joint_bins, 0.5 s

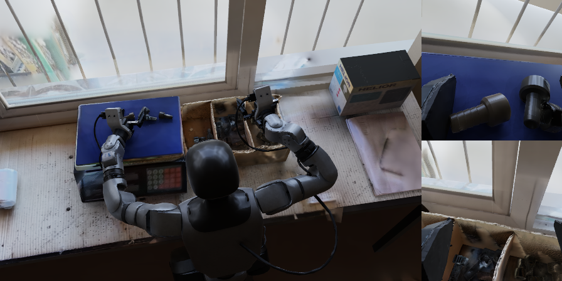R joints -29 -66 0 -27 92 39 -35, 368 -186 238, 94 15 -31, 15 -99 -2, 80. L joints -48 48 -17 33 -62 19 -22, 458 188 144, 88 -45 -17, -37 -86 35, 80. Camera -373 104 1319, 49 -11 -86, -21 -98 0

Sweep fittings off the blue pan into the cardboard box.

128 128 128 128 128 128 128 255 123 116 117 112 131 133 134 255
